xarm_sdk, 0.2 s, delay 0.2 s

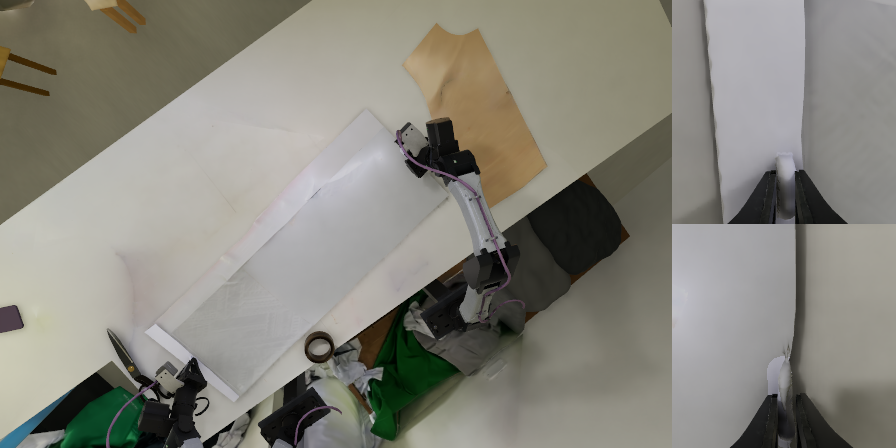R 490 -435 30, 22 15 -96, 20 -97 -10, 9. L 334 438 27, 39 -22 -89, 16 -94 30, 9. Camera 651 -161 1159, -18 1 -98, -55 -83 9
right.set_servo_cartesian([489.9, -434.9, 30.2, -173.9, -14.3, 10.0])
right.set_gripper_position(84)
left.set_servo_cartesian([334.4, 438.3, 26.7, 161.6, -19.5, 15.8])
left.set_gripper_position(86)

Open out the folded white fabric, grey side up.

right.set_servo_cartesian([487.7, -450.3, 25.7, -175.3, -14.0, 7.9])
right.set_gripper_position(0)
left.set_servo_cartesian([349.8, 465.8, 26.7, 165.1, -23.6, 15.6])
left.set_gripper_position(0)
